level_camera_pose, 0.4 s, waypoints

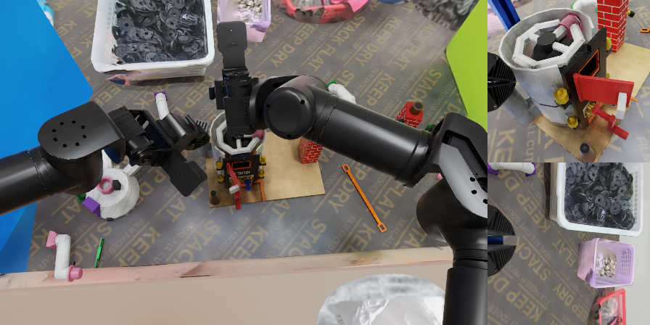R -23 654 495, -10 71 70, 99 1 14, 10. L -91 716 394, 40 80 44, -66 59 -47, 0. Camera 873, 0 91 42, 100 0 0
R494663374490571570599501514010 L477679349540580544434559453000

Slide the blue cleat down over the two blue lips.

R494667374490571570599501514000
